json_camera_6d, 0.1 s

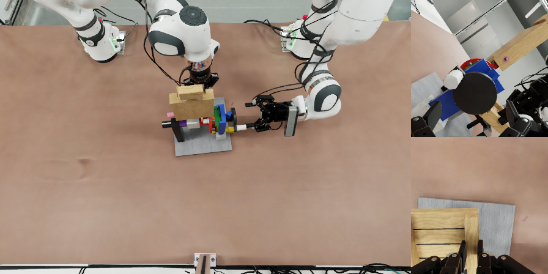R -12 -188 890, 5 35 94, 98 -21 2, 18. L 151 -81 839, -99 11 -1, -8 -81 -58, 89. Camera 932, -2 -34 -94
{"right": {"position": [-0.012, -0.188, 0.890], "rotation": [-0.203, -0.915, 0.350, 0.978, -0.208, 0.021], "gripper": 0.018}, "left": {"position": [0.151, -0.081, 0.839], "rotation": [0.077, 0.578, -0.812, -0.081, -0.808, -0.583], "gripper": 0.089}}

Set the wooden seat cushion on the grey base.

{"right": {"position": [-0.013, -0.185, 0.890], "rotation": [-0.203, -0.916, 0.347, 0.978, -0.208, 0.024], "gripper": 0.000}, "left": {"position": [0.151, -0.081, 0.839], "rotation": [0.077, 0.578, -0.813, -0.081, -0.809, -0.583], "gripper": 0.089}}
